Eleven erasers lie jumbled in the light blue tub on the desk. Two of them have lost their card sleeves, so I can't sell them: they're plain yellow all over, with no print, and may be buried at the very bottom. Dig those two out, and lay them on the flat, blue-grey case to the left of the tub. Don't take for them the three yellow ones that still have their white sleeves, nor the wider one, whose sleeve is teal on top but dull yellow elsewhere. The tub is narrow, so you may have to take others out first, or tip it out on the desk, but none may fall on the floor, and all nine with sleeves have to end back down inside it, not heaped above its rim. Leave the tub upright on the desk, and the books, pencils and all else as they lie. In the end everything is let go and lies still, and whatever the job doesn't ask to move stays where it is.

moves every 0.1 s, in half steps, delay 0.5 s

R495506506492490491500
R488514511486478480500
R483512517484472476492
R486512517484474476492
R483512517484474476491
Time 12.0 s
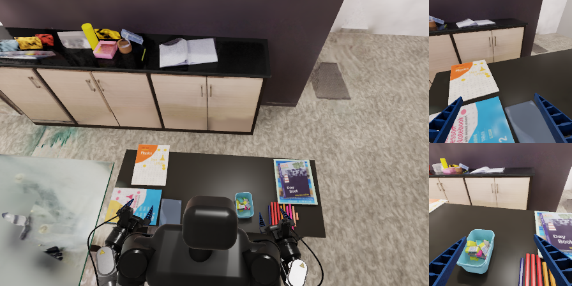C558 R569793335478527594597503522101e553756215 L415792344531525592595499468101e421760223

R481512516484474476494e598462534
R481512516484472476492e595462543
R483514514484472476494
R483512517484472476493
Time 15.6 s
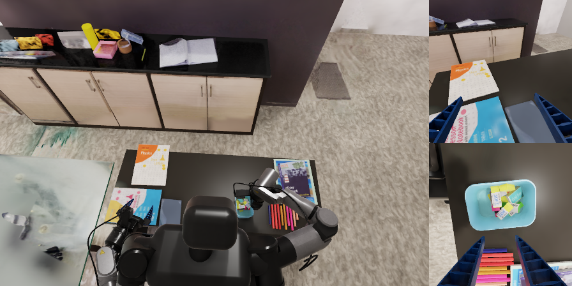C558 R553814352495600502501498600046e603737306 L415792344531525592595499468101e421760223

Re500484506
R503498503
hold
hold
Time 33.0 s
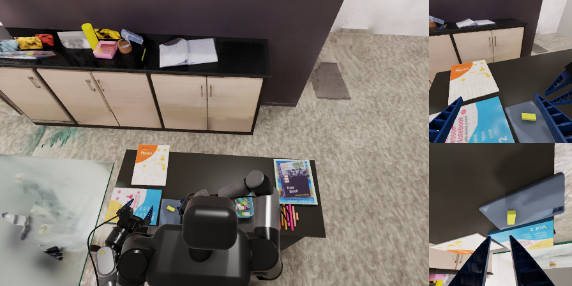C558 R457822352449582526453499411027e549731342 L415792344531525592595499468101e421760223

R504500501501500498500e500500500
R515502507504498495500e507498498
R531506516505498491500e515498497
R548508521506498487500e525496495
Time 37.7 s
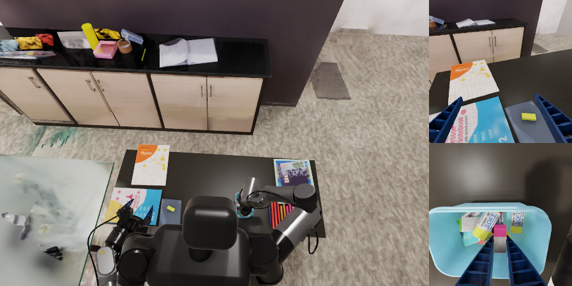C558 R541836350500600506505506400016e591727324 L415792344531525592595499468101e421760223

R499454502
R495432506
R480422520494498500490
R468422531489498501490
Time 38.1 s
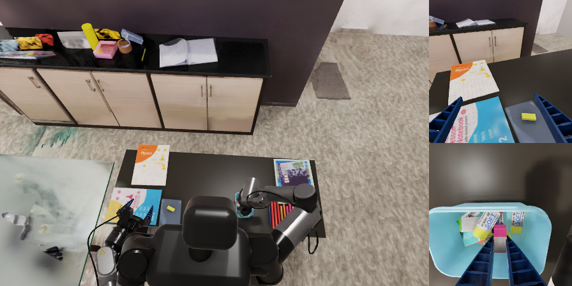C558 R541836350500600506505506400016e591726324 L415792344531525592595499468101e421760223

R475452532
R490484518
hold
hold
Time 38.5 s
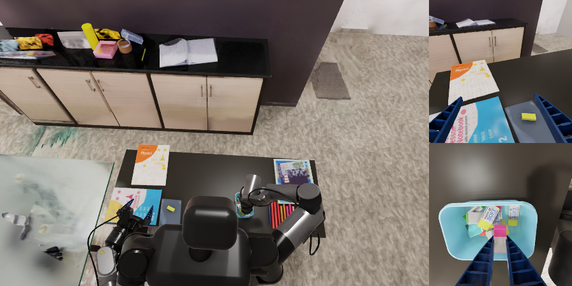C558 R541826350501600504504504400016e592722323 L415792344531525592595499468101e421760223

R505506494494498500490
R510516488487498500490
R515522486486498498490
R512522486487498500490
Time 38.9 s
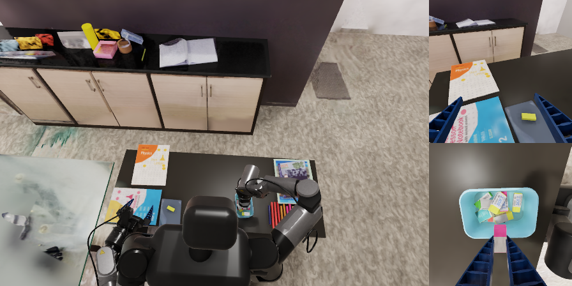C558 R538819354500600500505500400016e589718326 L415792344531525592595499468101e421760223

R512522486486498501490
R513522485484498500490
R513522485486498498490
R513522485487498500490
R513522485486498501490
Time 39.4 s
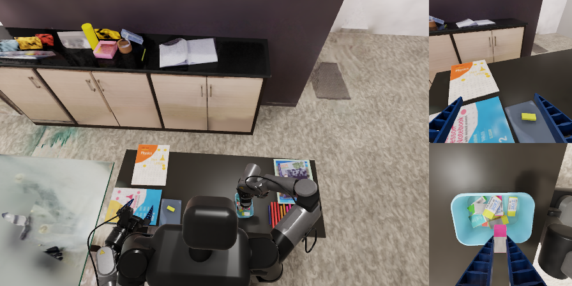C558 R540822352500600492507492401016e588720326 L415792344531525592595499468101e421760223

R513522485484498500490
R512524486486498498490
R512524486487498500490
R512522484487498500490
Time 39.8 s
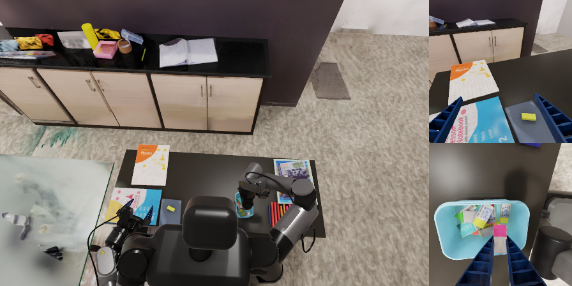C558 R542826349501598482509482402016e587723328 L415792344531525592595499468101e421760223

R513522485487498500490
R508524488490500499490
R507526492493500499490
R502524494
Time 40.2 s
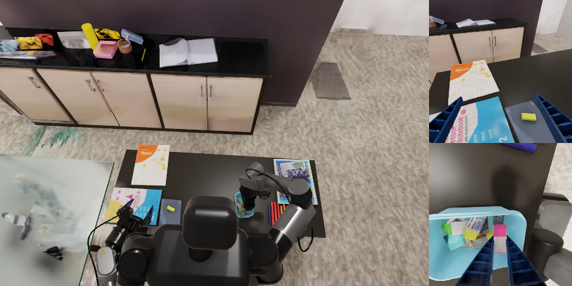C558 R545831345502596471512471405016e585728329 L415792344531525592595499468101e421760223

R500522497
R498512499500500500514
R500504500500500500509
R502502501500500500505
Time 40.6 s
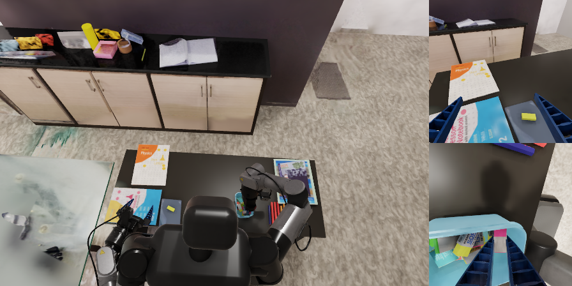C558 R547834343502594465512465407016e583731330 L415792344531525592595499468101e421760223

hold
hold
hold
R499492502
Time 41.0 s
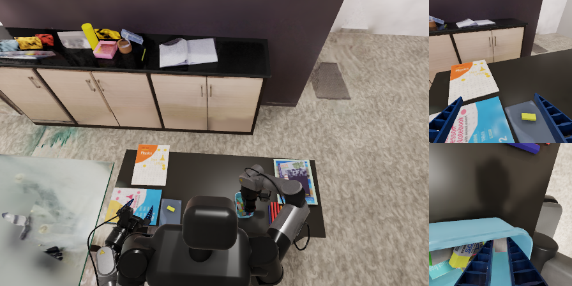C558 R547838343502593464513464408025e581733330 L415792344531525592595499468101e421760223

R499484507
R497462516
R498446524
R486438528509500502500
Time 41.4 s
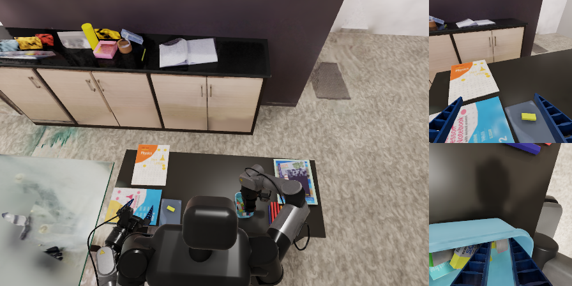C558 R547838343502593464513464408024e581733330 L415792344531525592595499468101e421760223

R476438524514500502500
R459442520521500503500e506438500
R445444518527500502500e503436500
R467464508517496502500
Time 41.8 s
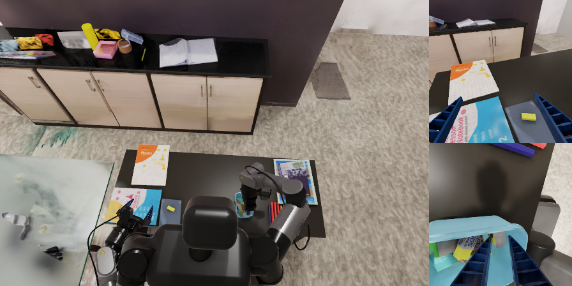C558 R547831345503593463512463408024e582730330 L415792344531525592595499468101e421760223

R490486505507496501500
R503498503
hold
hold
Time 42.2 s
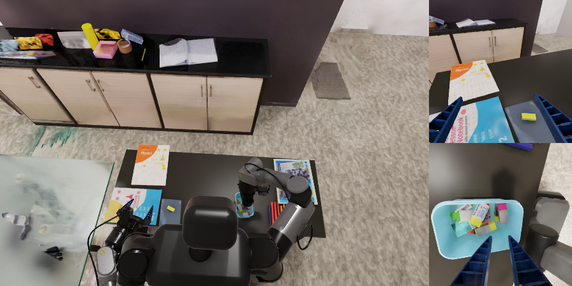C558 R541821349501597474511474404024e583722330 L415792344531525592595499468101e421760223

hold
hold
R503506503503498500500e505502497
R508516507513496503500e519506487
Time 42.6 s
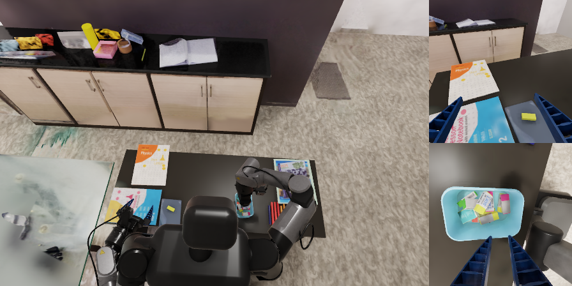C558 R538818349501598479512479403024e584718330 L415792344531525592595499468101e421760223

R509526505522492508500e533510473
R506526500523490510500e540512466
R497520497522490511500e536512468
R495510496516492509500e525508477
R498504493505498504500e512504489
R498500496
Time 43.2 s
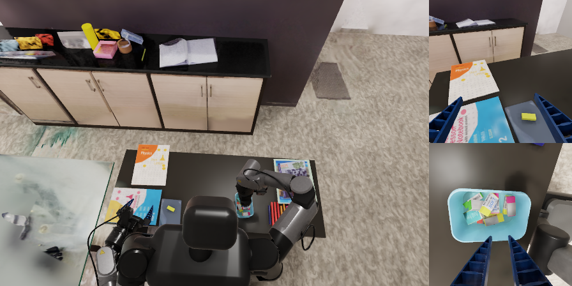C558 R539821352499599489516490402024e587719328 L415792344531525592595499468101e421760223

hold
hold
hold
R500512500500500500510
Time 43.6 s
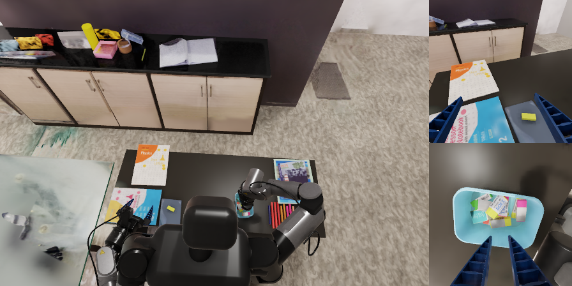C558 R539824351494600501522502402024e592720323 L415792344531525592595499468101e421760223

R499522502500500497510
R497528500500498497517
R497528497498498499512
R498528499498500499513
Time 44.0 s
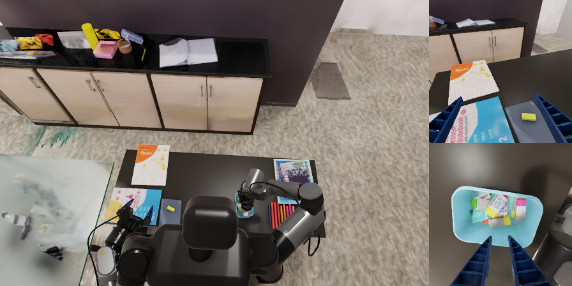C558 R539824351494600500522502402024e592720323 L415792344531525592595499468101e421760223

R498528499501500498507
R498528499
R498530496
R498528499
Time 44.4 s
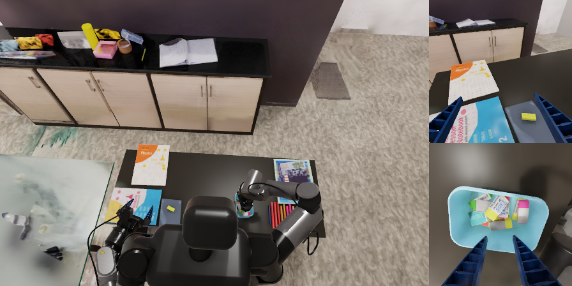C558 R539828352495600500522502402041e591723324 L415792344531525592595499468101e421760223

R498526499
R498520499
R500516497
R500514500
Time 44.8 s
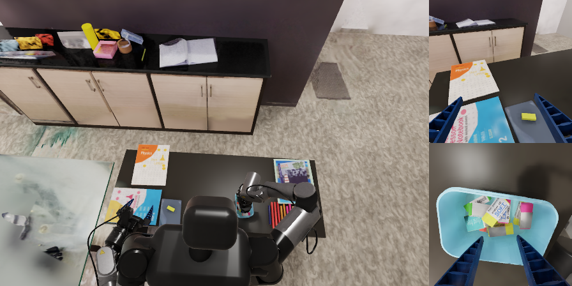C558 R538834352496600501522502403050e590726325 L415792344531525592595499468101e421760223

R500514500
R498508499500500500460
R500504497500498500460
R500502500500498500463
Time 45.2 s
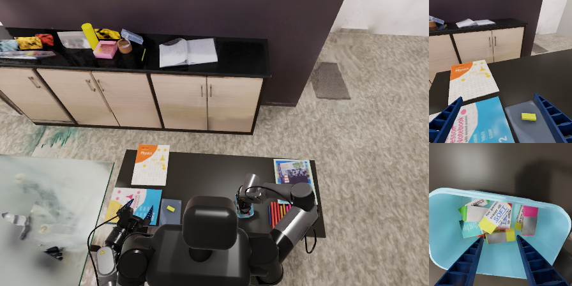C558 R538838352496600501522502403050e589729326 L415792344531525592595499468101e421760223

R500502500500500500464
R498502499500500500464
R500488500
R501476498
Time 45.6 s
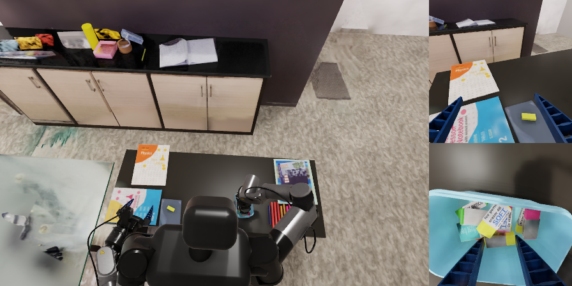C558 R538839352496600501522502402045e588730326 L415792344531525592595499468101e421760223

R500448500
R497426503
R495410512501500496490
R495404515501500490490
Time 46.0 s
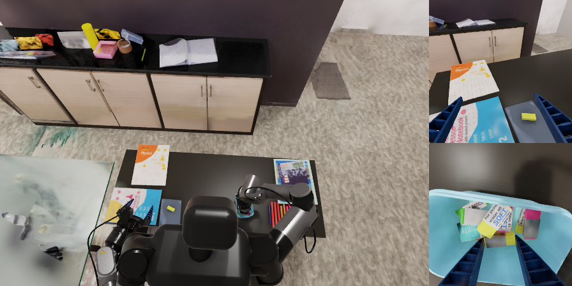C558 R538839352496600501522502403044e588729326 L415792344531525592595499468101e421760223

R492438512
R495478509
hold
hold
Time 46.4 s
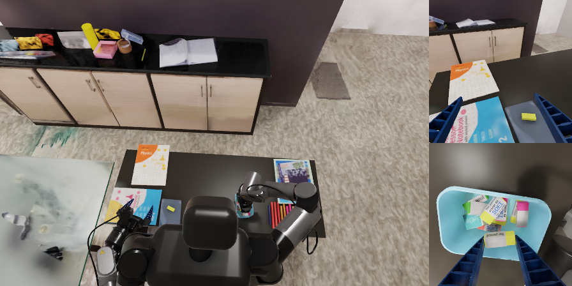C558 R539826351498600499522500402044e590723325 L415792344531525592595499468101e421760223

hold
R499508504502504501490
R496518507506508502490
R498526509506512502490
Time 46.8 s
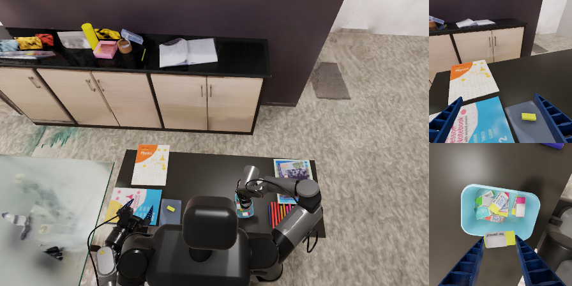C558 R538819352500600500522500403044e590718325 L415792344531525592595499468101e421760223

R496526505506510502490
R496526507507510501490
R496526505506510502490
R495526503506510502490
R496526505506510502490
R495526503506508502490
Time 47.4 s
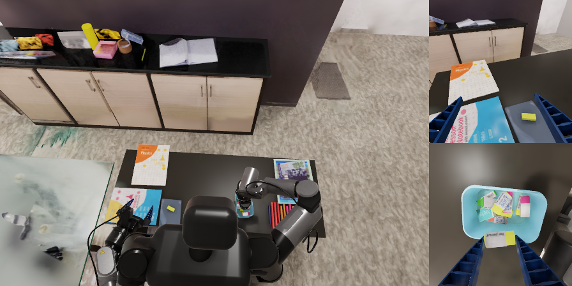C558 R537822354499600504516504401044e590720325 L415792344531525592595499468101e421760223

R496526505504510501490
R497526503502506501490
R499526502502502501490
R500522500
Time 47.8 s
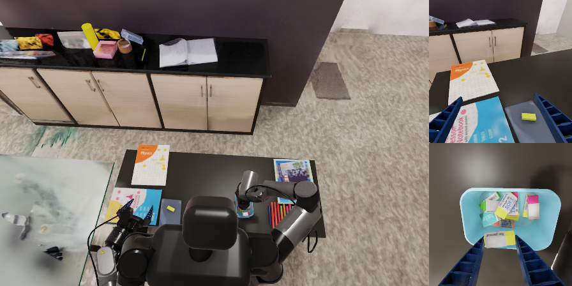C558 R537827356498599510508510401044e590723325 L415792344531525592595499468101e421760223

R500520497
R500512500500500500514
R500506500500500500507
R499502502500500500505
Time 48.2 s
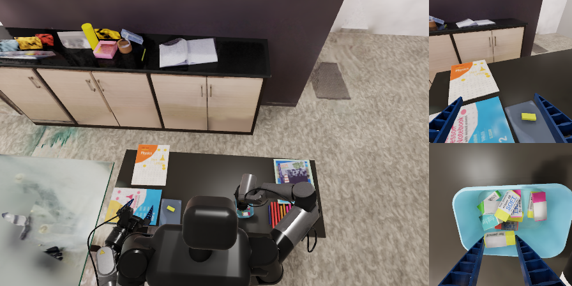C558 R536832358498599513502513401044e589726326 L415792344531525592595499468101e421760223

hold
hold
hold
R500490497
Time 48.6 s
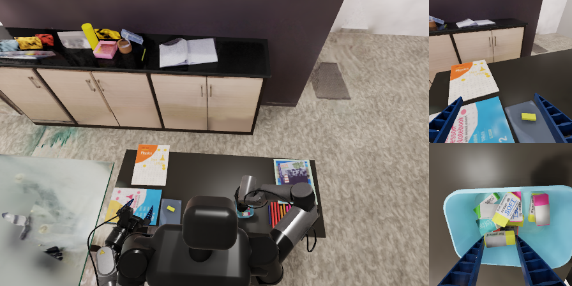C558 R536835357498599513502513401052e589728326 L415792344531525592595499468101e421760223

R500482497
R501456496
R501436493497500500500
R505426491486500498500
R508426491476500495500
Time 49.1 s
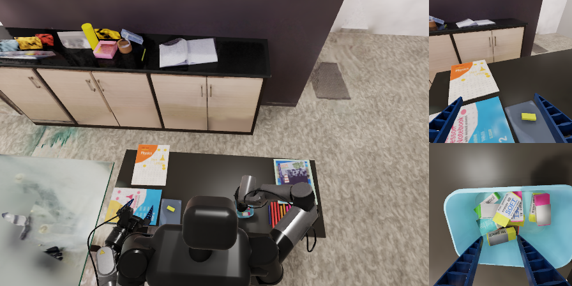C558 R536835357498599513502513401051e589728326 L415792344531525592595499468101e421760223

R506454505487500497500
R498484511
hold
hold
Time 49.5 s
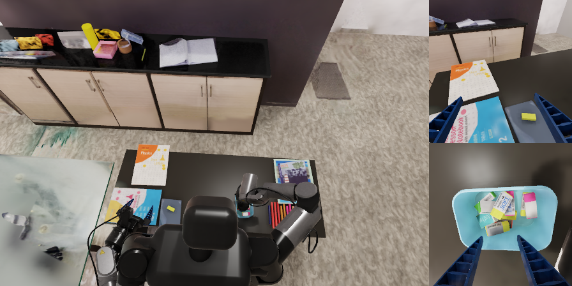C558 R537824353499600506503506400051e590722325 L415792344531525592595499468101e421760223

R499498502500546500474
R499498502500590500474
R500500500500600500485
R500500497500600500500
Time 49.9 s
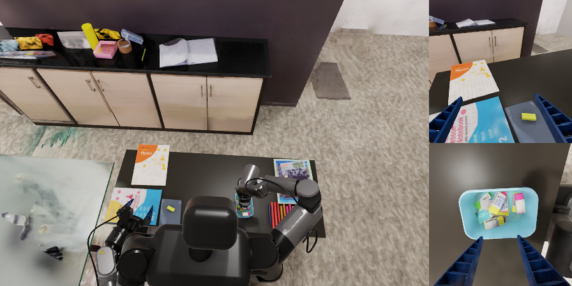C558 R538819354500600500503500400051e590718325 L415792344531525592595499468101e421760223

R500500497500600500500
R501500498500600500500
R500500500500600500500
R500498500500600500500
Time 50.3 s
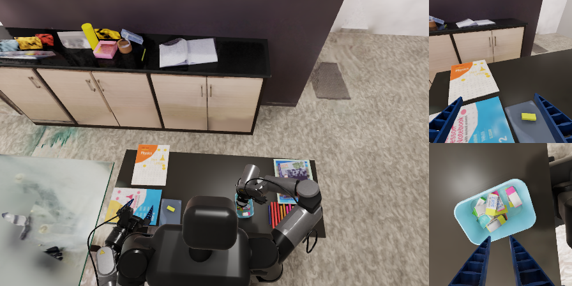C558 R538819354500600500459500409027e590719325 L415792344531525592595499468101e421760223

R498500499500554500500
R498500499500510500500
hold
hold
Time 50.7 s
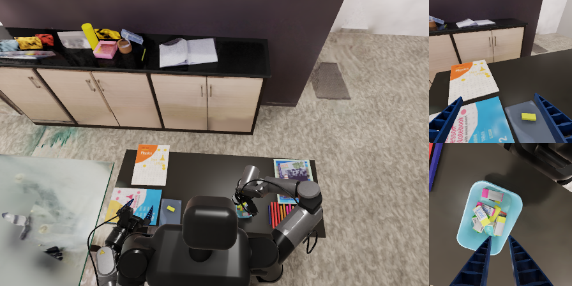C558 R538819354500600500407500464025e590720325 L415792344531525592595499468101e421760223

R501504498503500500500e505502494
R511512496509504505500e520506480
R521520491513508509500e541510459
R531524482516510512500e551512441
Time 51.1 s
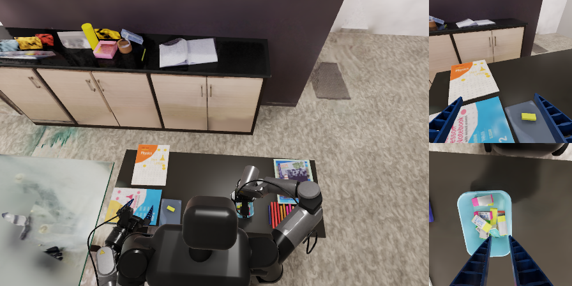C558 R538819354500600500400500498025e591720324 L415792344531525592595499468101e421760223

R529520472518510516500e557508428
R529514464518508516500e555502421
R521504457518506516500e547494421
R512496455514504515500e537488429
R506494460509502511500e524486444
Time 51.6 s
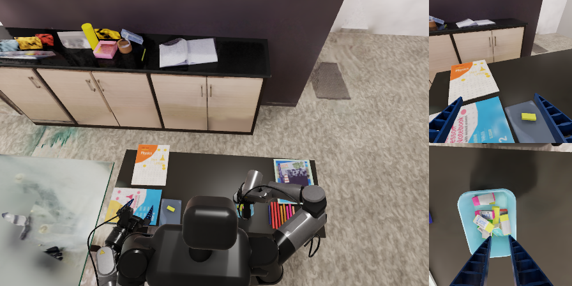C558 R541822354495599510400494502025e597721317 L415792344531525592595499468101e421760223

R502494476506502508500e513490466
R500498487e506494484
R503500497
hold
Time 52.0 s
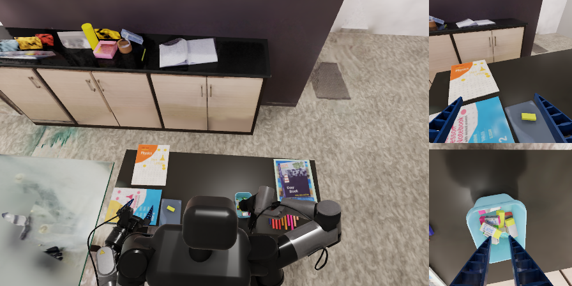C558 R545822347484596524402483505025e606721304 L415792344531525592595499468101e421760223

hold
hold
R500508500
R496516502
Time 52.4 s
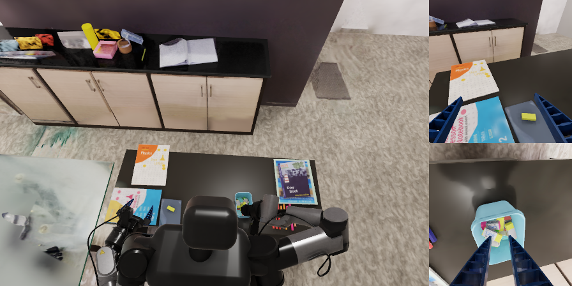C558 R545822344481594527402479505025e608720298 L415792344531525592595499468101e421760223

R496520505
R497516503
R499516504498502499500
R496518505
R496520505500502500500
R499516504
